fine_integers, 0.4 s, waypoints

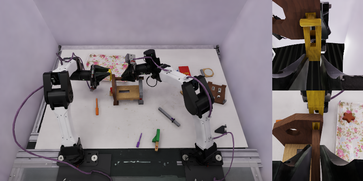R 395 91 150, -3 97 -25, 100 4 1, 14. L 392 167 196, 4 -99 -12, 100 4 3, 23. Camera -189 24 952, 53 -1 -85, 0 -100 0
39496,9067,15022,-13621,-14201,-10621,1350,39161,16690,19568,12830,12946,-10995,2336

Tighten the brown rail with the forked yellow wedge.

39493,9065,15022,-13628,-14199,-10612,0,39181,16690,18033,12693,13200,-11257,0
